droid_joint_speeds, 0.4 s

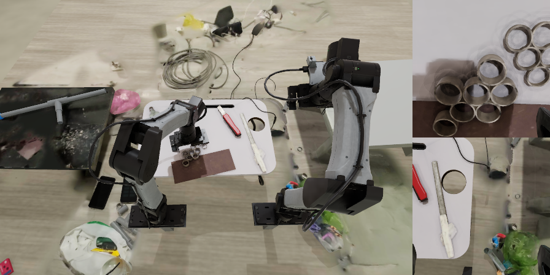R joints -12 77 98 -84 -6 -12, 278 -270 311, 47 0 -88, 2 -100 1, 98. L joints -25 97 63 -56 -1 -39, 263 111 54, 0 1 -100, 24 -97 -1, 98. Camera -158 33 848, 50 1 -86, -2 -100 -2

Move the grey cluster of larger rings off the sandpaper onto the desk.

[0.00, 0.00, 0.00, 0.00, 0.00, 0.00, 0.00, 0.00, 0.00, 0.00, 0.00, 0.00, 0.00, 0.00]
